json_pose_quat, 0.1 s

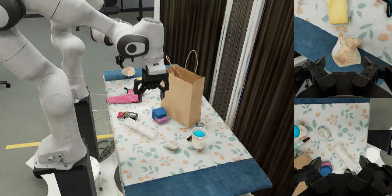R 371 -238 260, 0 0 -100, -100 -6 0, 85. L 343 454 104, 21 12 -97, -85 -48 -24, 85. Camera 200 -1069 818, 15 82 -55, 98 -18 0
{"right": {"position": [0.371, -0.238, 0.260], "rotation": [0.000, 0.727, -0.687, -0.001], "gripper": 0.085}, "left": {"position": [0.343, 0.454, 0.104], "rotation": [0.105, -0.857, 0.501, -0.060], "gripper": 0.085}}

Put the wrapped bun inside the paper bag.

{"right": {"rotation": [0.001, 0.727, -0.687, 0.000]}, "left": {"position": [0.347, 0.456, 0.072], "rotation": [0.103, -0.866, 0.485, -0.059]}}
